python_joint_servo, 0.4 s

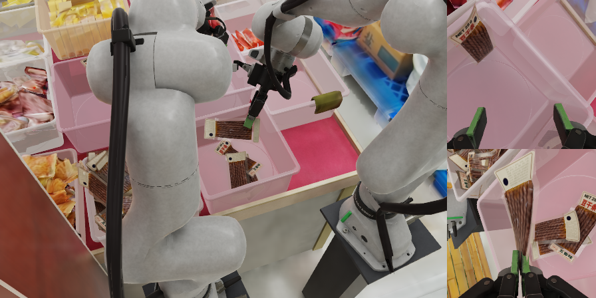R joints 8 0 2 -143 46 116 -72, 348 -63 221, -36 59 -72, 67 -38 -64, 7. L joints -18 20 -6 -106 -32 138 46, 614 -65 293, 9 -46 -88, -72 -64 26, 83. Camera -283 304 1113, 53 -24 -82, -41 -91 0
right.servo_j([0.143, 0.008, 0.031, -2.504, 0.797, 2.018, -1.263])
right.gripper.move(0.007)
left.servo_j([-0.318, 0.353, -0.098, -1.844, -0.551, 2.406, 0.796])
left.gripper.move(0.083)

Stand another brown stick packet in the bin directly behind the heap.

right.servo_j([0.074, 0.084, -0.024, -2.338, 0.840, 1.737, -1.498])
right.gripper.move(0.000)
left.servo_j([-0.196, 0.326, -0.160, -1.859, -0.697, 2.268, 1.164])
